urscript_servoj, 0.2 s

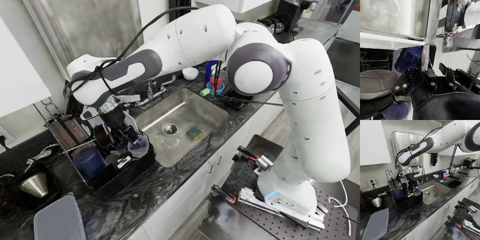R joints 17 34 7 -84 7 93 -68, 524 275 194, -45 -1 -89, -89 1 45, 66. Camera 123 495 782, 41 -54 -73, -80 -60 0
servoj([0.3047, 0.6005, 0.1282, -1.4612, 0.1194, 1.6230, -1.1865])
rq_move(64)

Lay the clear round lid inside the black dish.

servoj([0.3033, 0.5887, 0.1300, -1.4902, 0.1259, 1.6685, -1.1872])
rq_move(179)
